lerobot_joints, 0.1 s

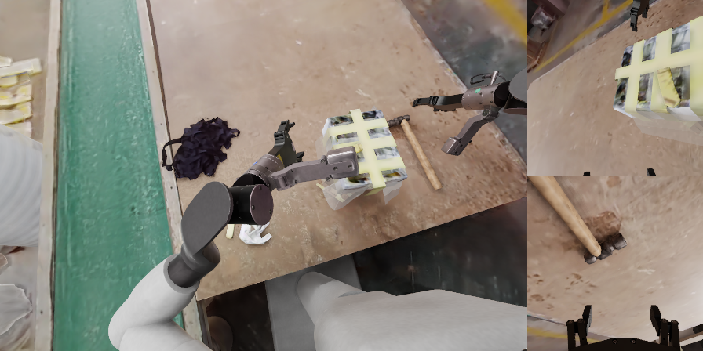R joints 96 68 -114 -84 -45 -30 28, 544 -401 173, 53 5 -85, 28 93 23, 71. L joints -30 48 29 -133 7 50 -49, 429 69 311, 64 -53 -56, -74 -21 -64, 69. Camera 186 164 778, 34 -1 -94, -17 -98 -5
{"right_j1.pos": 96.3, "right_j2.pos": 67.6, "right_j3.pos": -113.7, "right_j4.pos": -83.8, "right_j5.pos": -45.4, "right_j6.pos": -30.5, "right_j7.pos": 28.2, "right_grip.pos": 100, "left_j1.pos": -29.7, "left_j2.pos": 47.9, "left_j3.pos": 29.1, "left_j4.pos": -132.6, "left_j5.pos": 7.3, "left_j6.pos": 50.2, "left_j7.pos": -49.0, "left_grip.pos": 98}

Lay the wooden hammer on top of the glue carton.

{"right_j1.pos": 92.0, "right_j2.pos": 67.5, "right_j3.pos": -112.8, "right_j4.pos": -82.3, "right_j5.pos": -55.9, "right_j6.pos": -36.7, "right_j7.pos": 21.7, "right_grip.pos": 100, "left_j1.pos": -29.7, "left_j2.pos": 47.9, "left_j3.pos": 29.1, "left_j4.pos": -132.6, "left_j5.pos": 7.3, "left_j6.pos": 50.2, "left_j7.pos": -49.0, "left_grip.pos": 100}
